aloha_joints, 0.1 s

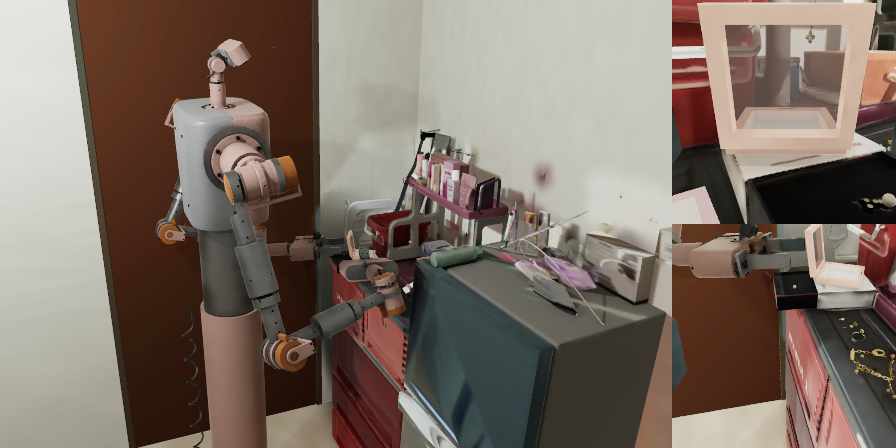R joints 100 -69 -100 -94 92 72 -74, 353 -125 144, 18 95 -26, 98 -19 -1, 77. L joints -61 -97 94 -102 -120 37 130, 426 205 63, 85 -50 13, -51 -86 1, 77. Camera -337 -1654 877, 35 87 -34, 93 -38 0
[-1.072, -1.688, 1.635, -1.782, -2.093, 0.638, 2.265, 0.99, 1.738, -1.213, -1.747, -1.648, 1.611, 1.259, -1.284, 0.99]

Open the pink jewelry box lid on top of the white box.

[-1.052, -1.648, 1.653, -1.798, -2.157, 0.630, 2.298, 1.00, 1.738, -1.213, -1.747, -1.648, 1.611, 1.259, -1.284, 1.00]
